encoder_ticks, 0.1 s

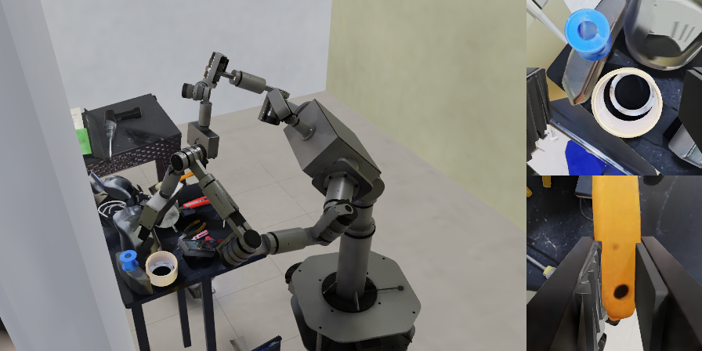R joints 76 77 -3 -61 103 102 47, 649 -73 164, 16 7 -99, 43 -90 1, 15. L joints -78 45 -7 -70 -90 102 -17, 831 306 220, 36 -22 -91, -54 -84 -1, 68. Base. Camera 735 1565 1246, -16 -81 -56, -98 20 0
2913,2919,2010,1355,3220,3206,2583,15,1156,2556,1966,1250,1027,3206,1851,68,0,0,2048

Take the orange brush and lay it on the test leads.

2906,2927,2020,1358,3231,3197,2468,0,1156,2556,1966,1250,1027,3206,1851,67,0,0,2048
